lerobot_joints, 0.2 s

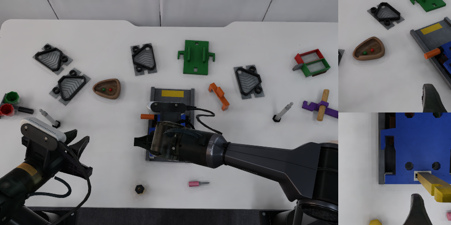R joints 67 103 -73 -21 61 79, 198 -3 170, 25 0 -97, -5 -100 -1, 43. L joints -30 31 -21 2 30 -3, 187 206 256, 71 -38 -59, -47 -88 1, 27. Camera -1 1 858, 38 0 -92, -1 -100 0
{"right_j1.pos": 67.4, "right_j2.pos": 103.3, "right_j3.pos": -73.4, "right_j4.pos": -20.7, "right_j5.pos": 61.4, "right_j6.pos": 79.5, "right_grip.pos": 44, "left_j1.pos": -29.8, "left_j2.pos": 30.9, "left_j3.pos": -21.0, "left_j4.pos": 1.8, "left_j5.pos": 29.8, "left_j6.pos": -2.9, "left_grip.pos": 27}

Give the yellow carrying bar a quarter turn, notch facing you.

{"right_j1.pos": 67.0, "right_j2.pos": 104.2, "right_j3.pos": -71.8, "right_j4.pos": -21.3, "right_j5.pos": 59.3, "right_j6.pos": 80.1, "right_grip.pos": 44, "left_j1.pos": -29.8, "left_j2.pos": 30.9, "left_j3.pos": -21.0, "left_j4.pos": 1.8, "left_j5.pos": 29.8, "left_j6.pos": -2.9, "left_grip.pos": 27}
